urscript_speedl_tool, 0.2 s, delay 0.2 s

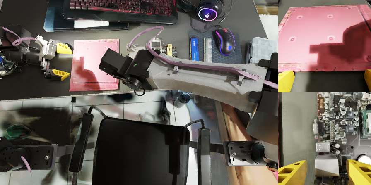R -8 522 236, 0 87 49, 100 -1 1, 53. L -290 539 290, 88 47 3, 4 0 -100, 94. Camera 550, 0 96 29, 100 0 0

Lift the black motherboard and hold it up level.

speedl(in_tool([0.000, 0.000, 0.000, 0.00, 0.00, 0.00]), a=5) # right
rq_move(218) # right
speedl(in_tool([0.002, 0.000, 0.001, 0.00, 0.00, 0.00]), a=5) # left
rq_move(0) # left
